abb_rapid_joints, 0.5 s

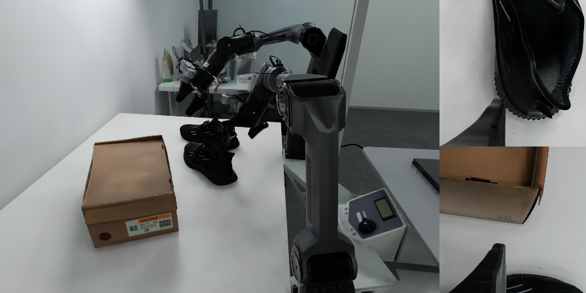R joints 6 80 -64 27 39 -44, 382 -199 216, 58 30 -76, 54 -84 8, 99. L joints -78 108 -92 23 61 -38, 191 -114 155, 36 -22 -91, -68 -73 -9, 99. Camera 121 661 552, 14 -86 -48, -99 -16 0
T_ROB_R: MoveAbsJ [6.4,80.0,-63.8,27.1,39.5,-43.9], vmax, fine, tool0;
T_ROB_R: g_MoveTo 99.1;
T_ROB_L: MoveAbsJ [-77.8,107.5,-92.1,22.7,60.7,-37.9], vmax, fine, tool0;
T_ROB_L: g_MoveTo 98.6;

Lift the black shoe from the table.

T_ROB_R: MoveAbsJ [-4.8,82.8,-68.7,37.5,54.0,-60.0], vmax, fine, tool0;
T_ROB_R: g_MoveTo 100.4;
T_ROB_L: MoveAbsJ [-69.3,113.4,-93.1,18.3,53.7,-29.0], vmax, fine, tool0;
T_ROB_L: g_MoveTo 99.1;
